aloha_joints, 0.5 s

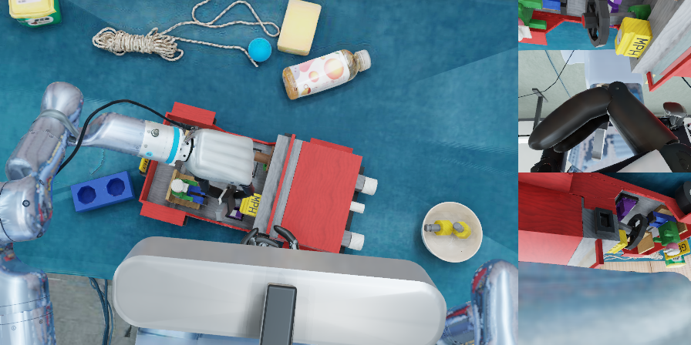R joints 56 -94 -20 -95 -103 81 -108, 282 0 193, 76 26 -59, -27 96 9, 26, tips -31 99 110, -51 119 133, -53 87 95, -55 85 65, -70 83 53. L joints -83 -76 26 -53 120 80 -57, 333 71 190, -67 -6 -74, 6 -100 3, 16, tips 19 102 111, 43 111 135, 38 76 82, 48 74 63, 62 70 51. Camera 222 6 1112, 17 2 -99, 12 -99 0
[-1.442, -1.325, 0.454, -0.932, 2.102, 1.389, -1.002, 0.17, 0.019, 0.102, 0.111, 0.043, 0.111, 0.135, 0.038, 0.076, 0.082, 0.048, 0.074, 0.063, 0.062, 0.070, 0.051, 0.984, -1.636, -0.346, -1.662, -1.793, 1.415, -1.880, 0.28, -0.031, 0.099, 0.110, -0.051, 0.119, 0.133, -0.053, 0.087, 0.095, -0.055, 0.085, 0.065, -0.070, 0.083, 0.053]

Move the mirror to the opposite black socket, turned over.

[-1.342, -1.224, 0.471, -1.184, 2.053, 1.397, -1.008, 0.00, 0.019, 0.101, 0.111, 0.043, 0.111, 0.135, 0.038, 0.076, 0.082, 0.048, 0.074, 0.063, 0.062, 0.070, 0.051, 0.932, -1.746, -0.369, -1.509, -1.946, 1.437, -2.080, 0.34, -0.030, 0.099, 0.110, -0.051, 0.119, 0.133, -0.053, 0.087, 0.095, -0.055, 0.085, 0.065, -0.070, 0.083, 0.053]
